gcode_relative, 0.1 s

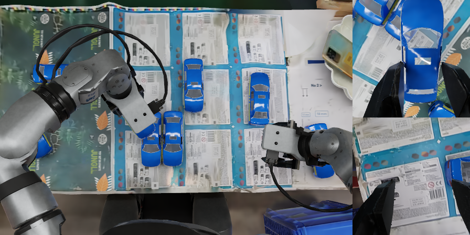R 198 -223 77, 7 46 -88, 99 -16 -1, 59. L 274 76 91, -20 -12 -97, -58 82 2, 40. Camera 150 3 865, 13 -3 -99, 1 -100 3

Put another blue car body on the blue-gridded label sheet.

T1 G91 G1 X-0.6 Y-5.0 Z-0.1 A0.3 B-0.1 C-2.5 S59.6
T2 G91 G1 X-2.1 Y0.2 Z-0.1 A0.0 B-0.1 C-1.3 S33.3
